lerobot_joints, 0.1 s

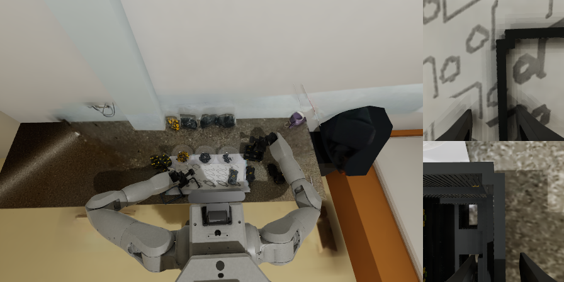R joints -28 -46 37 73 6 -18 69, 619 -327 90, 10 42 -90, 97 -24 0, 36. L joints 47 59 -94 -106 50 44 2, 410 193 14, 13 -23 -96, -87 -50 0, 36. Camera 31 24 1465, 43 -2 -90, -4 -100 0
{"right_j1.pos": -28.2, "right_j2.pos": -45.6, "right_j3.pos": 36.7, "right_j4.pos": 73.3, "right_j5.pos": 6.4, "right_j6.pos": -18.0, "right_j7.pos": 68.9, "right_grip.pos": 40, "left_j1.pos": 47.0, "left_j2.pos": 58.8, "left_j3.pos": -93.9, "left_j4.pos": -105.7, "left_j5.pos": 50.2, "left_j6.pos": 44.1, "left_j7.pos": 2.3, "left_grip.pos": 40}

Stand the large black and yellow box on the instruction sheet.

{"right_j1.pos": -28.2, "right_j2.pos": -45.6, "right_j3.pos": 36.7, "right_j4.pos": 73.3, "right_j5.pos": 6.4, "right_j6.pos": -18.0, "right_j7.pos": 68.9, "right_grip.pos": 0, "left_j1.pos": 47.1, "left_j2.pos": 58.8, "left_j3.pos": -93.9, "left_j4.pos": -106.1, "left_j5.pos": 50.3, "left_j6.pos": 44.4, "left_j7.pos": 2.1, "left_grip.pos": 0}
